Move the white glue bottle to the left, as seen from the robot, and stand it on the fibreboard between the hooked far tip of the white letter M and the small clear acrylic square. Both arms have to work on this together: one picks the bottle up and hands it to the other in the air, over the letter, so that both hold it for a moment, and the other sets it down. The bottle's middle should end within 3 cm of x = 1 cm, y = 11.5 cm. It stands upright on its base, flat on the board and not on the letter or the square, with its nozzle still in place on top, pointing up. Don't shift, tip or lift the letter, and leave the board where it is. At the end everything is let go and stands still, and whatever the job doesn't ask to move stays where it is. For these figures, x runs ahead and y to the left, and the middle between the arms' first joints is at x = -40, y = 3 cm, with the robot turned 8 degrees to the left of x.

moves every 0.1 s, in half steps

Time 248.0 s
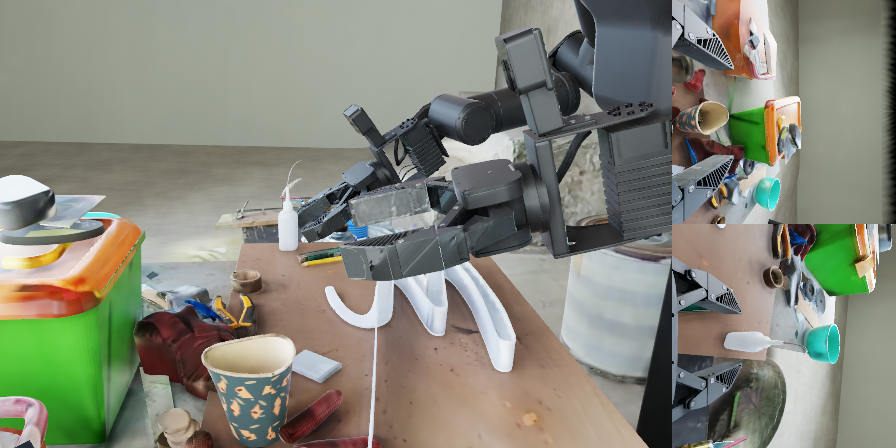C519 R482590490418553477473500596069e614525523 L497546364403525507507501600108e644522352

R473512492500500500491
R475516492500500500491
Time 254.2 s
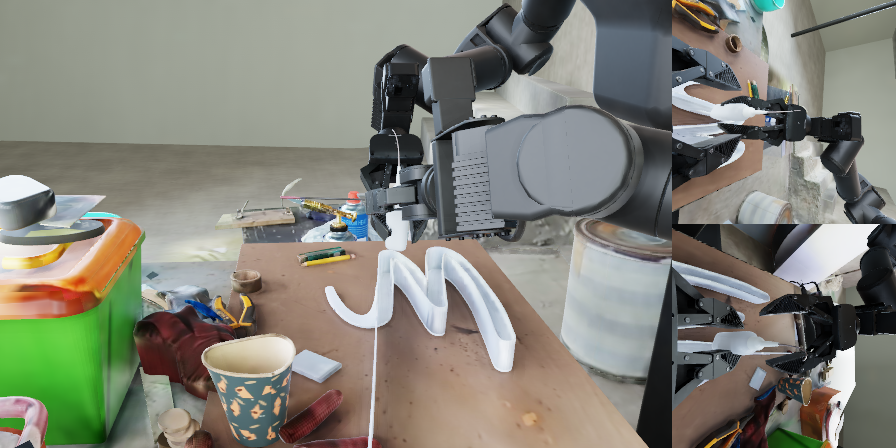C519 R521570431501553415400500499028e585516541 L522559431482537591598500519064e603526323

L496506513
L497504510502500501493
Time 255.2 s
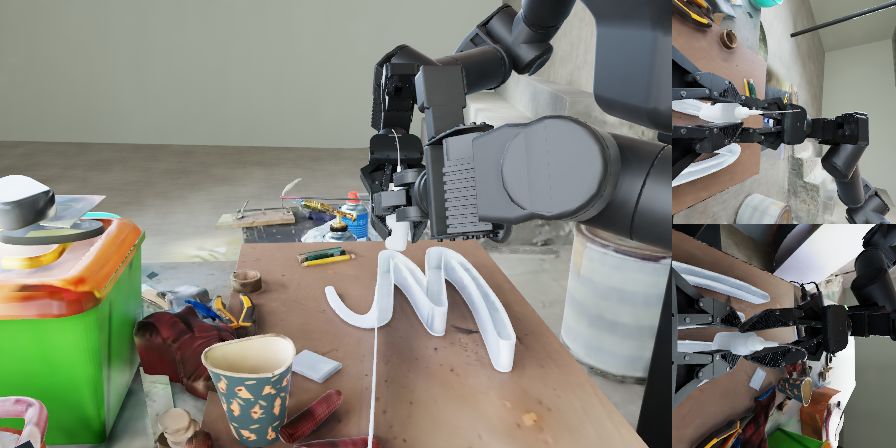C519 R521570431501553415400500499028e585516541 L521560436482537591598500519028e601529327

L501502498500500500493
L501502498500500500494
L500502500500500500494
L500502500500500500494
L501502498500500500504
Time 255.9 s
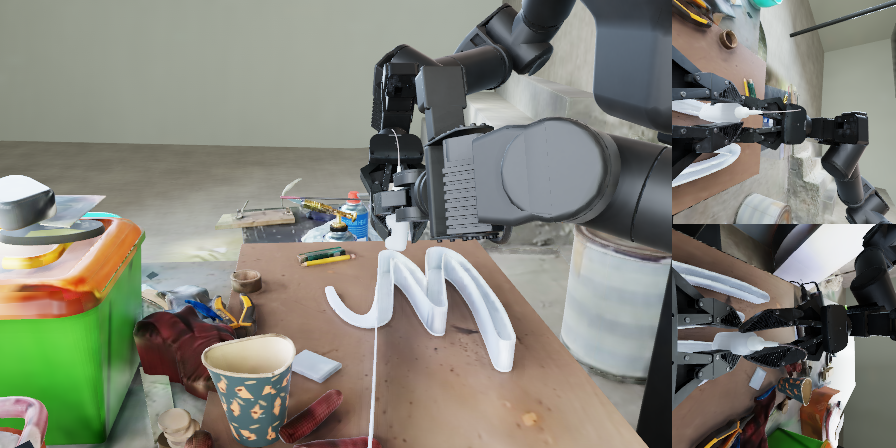C519 R521570431501553415400500499028e585516541 L521560436482536591598500519028e601529327

hold
R500500500500500500528
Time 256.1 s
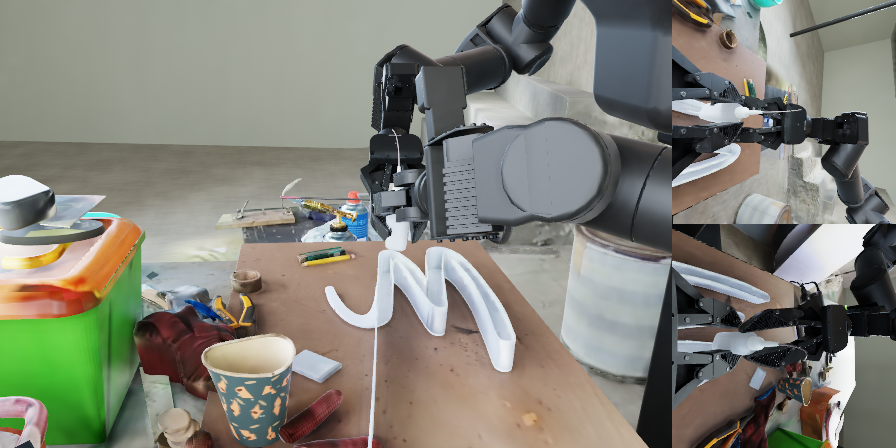C519 R521570431501553415400500499030e585516541 L521561436482537591598500519028e601529327

R500500500500500500528
R500500500500500500522
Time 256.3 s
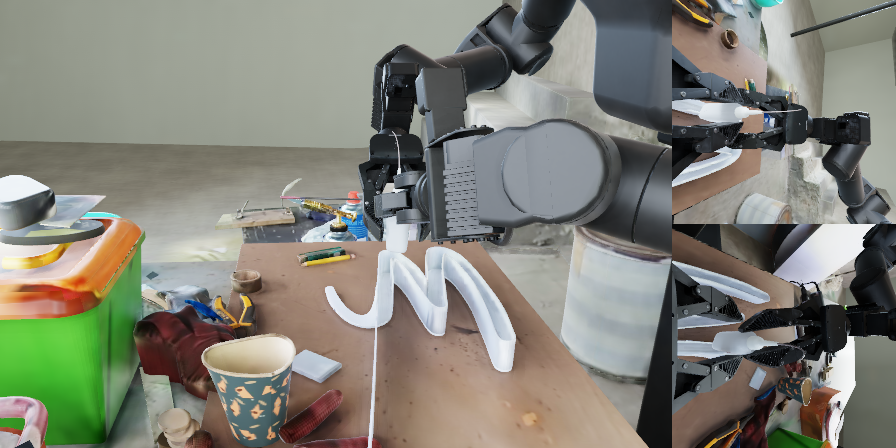C519 R521570431501553415400500499051e585516541 L521561435482537591598500519028e601529327

R500500500500500500508
hold
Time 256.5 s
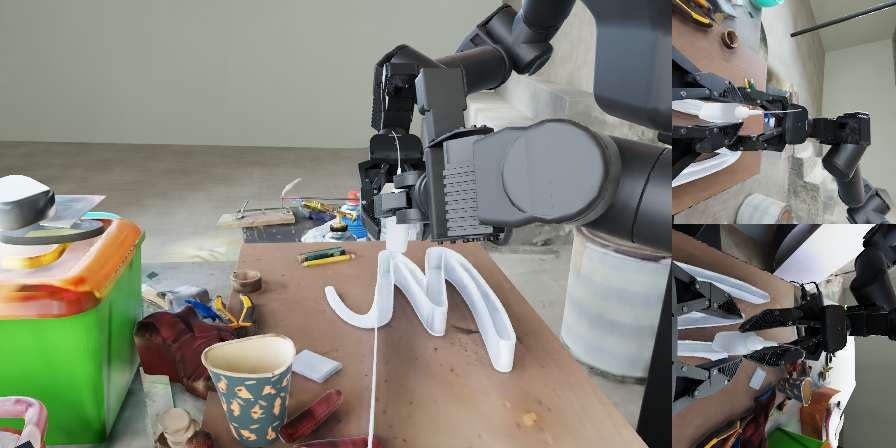C519 R521570431501553415400500499055e585516541 L521561435482537591598500519028e601529327

hold
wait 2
R500492515
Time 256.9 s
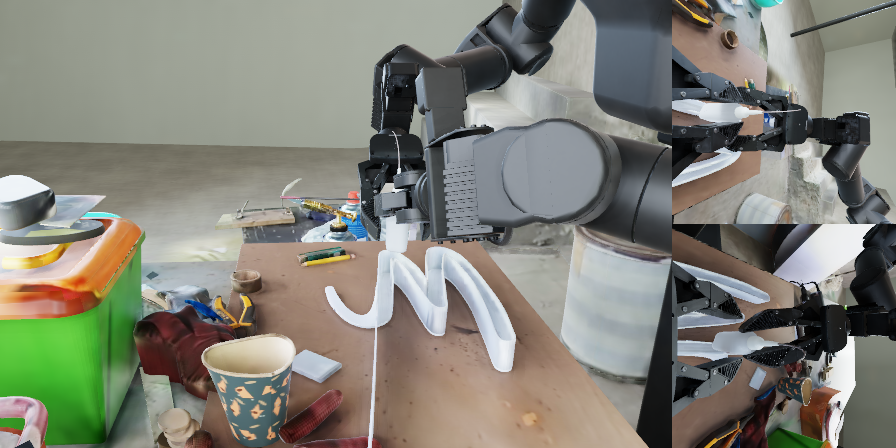C519 R521570431501553415400500499055e585515542 L521561435482537591598500519028e601529327

R499482531
R499472550 L485498493500496500500
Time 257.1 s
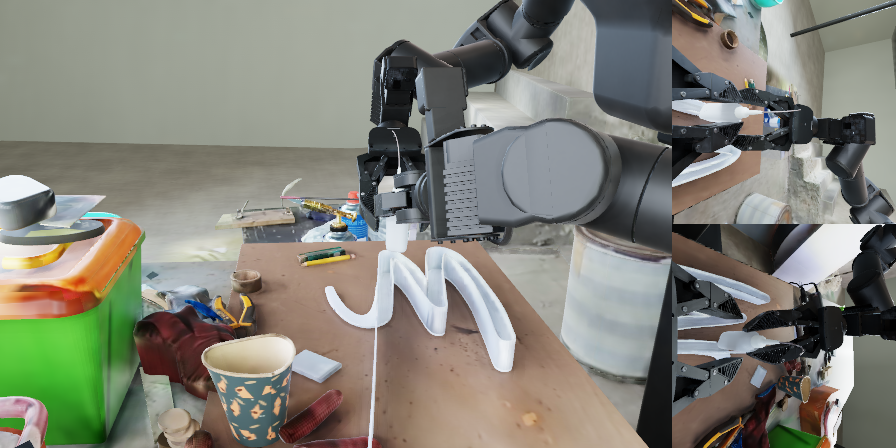C519 R520567435501552415400500499055e586512544 L520561435482537591598500520028e601529327

R500466559 L473498485500494500500
R501474551 L473500485500494500500
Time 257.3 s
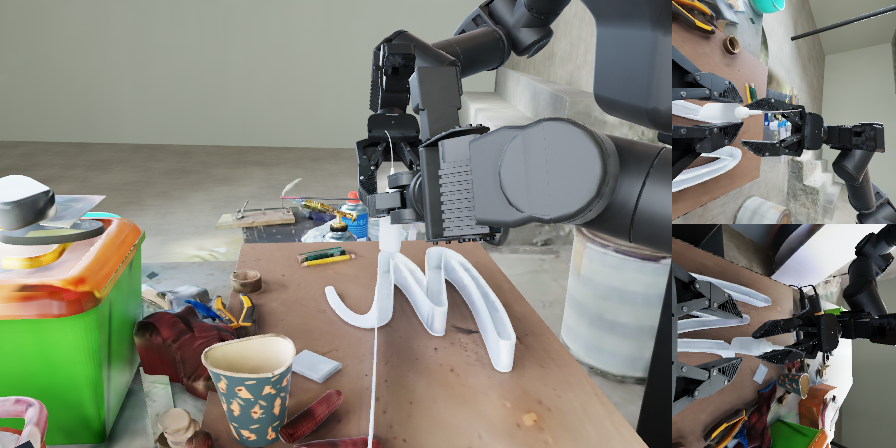C519 R520563440501552415400500499055e587507547 L518561434480537591598500522028e601529327

R502482540 L459502478500488500500
R502480539 L443502469500480500500
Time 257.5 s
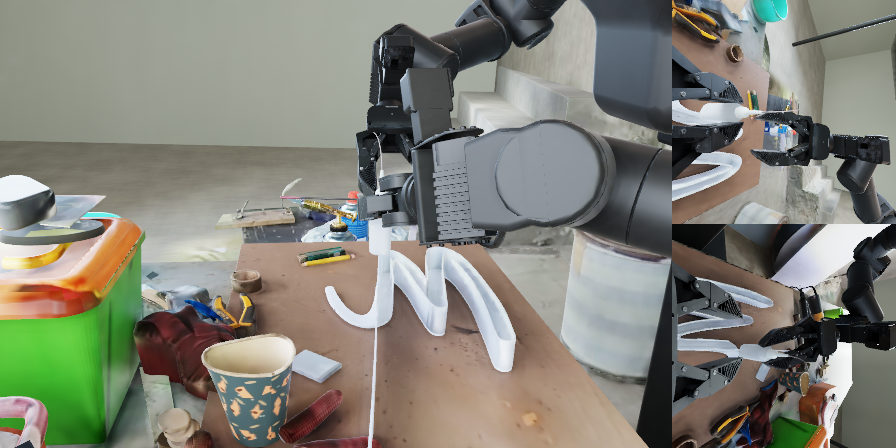C519 R520561444501553415400500499055e587503550 L513561431475537590596500527028e601529327

R503486530 L452502472500484500500
R502492520 L454504473501480498500
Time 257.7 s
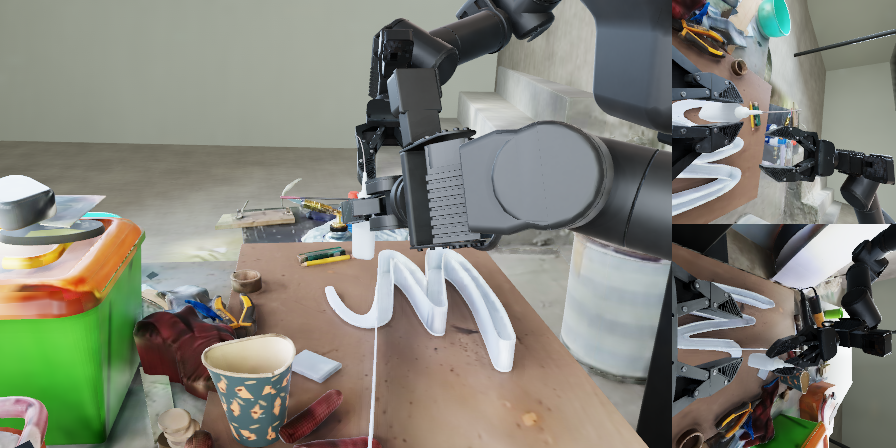C519 R520560447501553415400499499055e588500551 L508561428469537588594501533028e601530328

R504494514 L443510467501472498500
R501496509 L459508477500480500500
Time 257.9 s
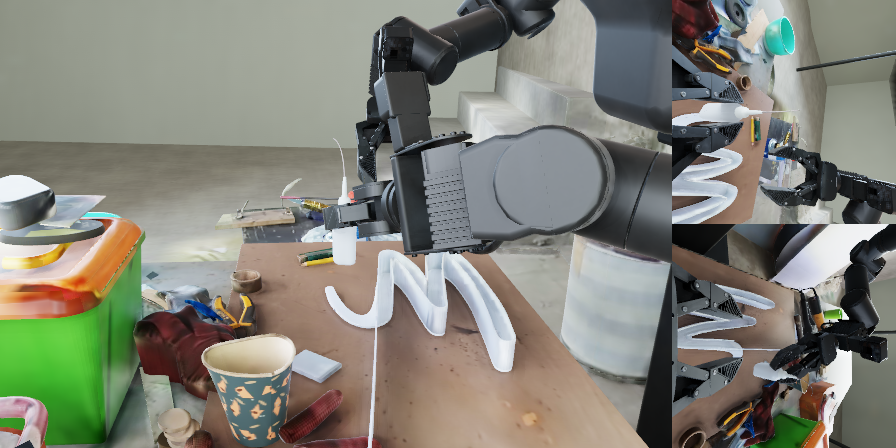C519 R520559448501553415400500499055e588499552 L502562425461537585591501541028e602531329

R503500505 L461514477501478498500
L445520468501470498500
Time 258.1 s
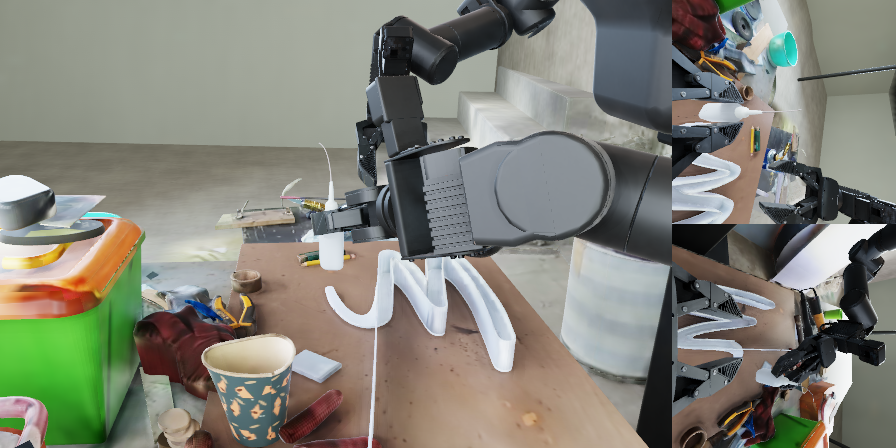C519 R520559449501553415400500499055e588498552 L498563422454537581587500550028e602532331

L446534466501470498500
L449544469498470499500
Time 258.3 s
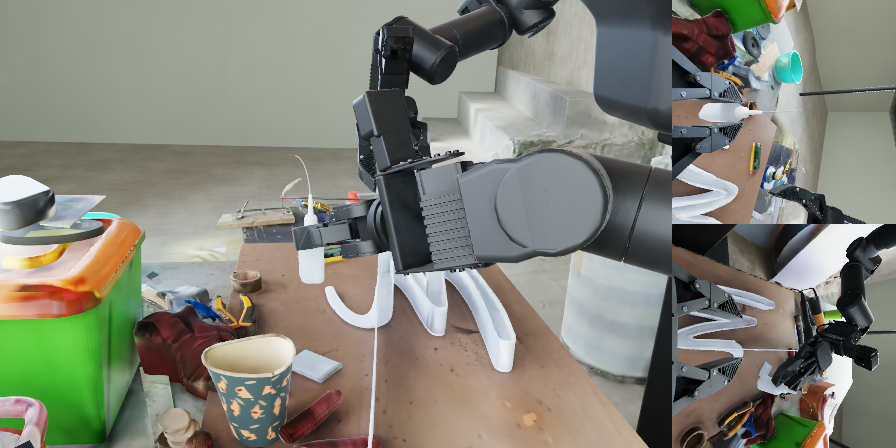C519 R520559449501553415400500499055e588498552 L491567419445537575581500559028e603533334

L468534481498480499500
L482536490501492498500
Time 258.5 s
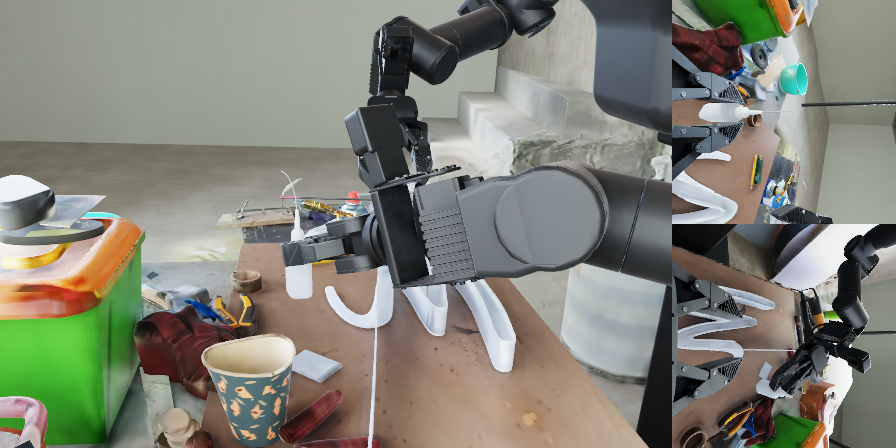C519 R520559449501553415400500499055e588498552 L489570417441538571577500564028e604535337

L484544491502494501500
L486544491
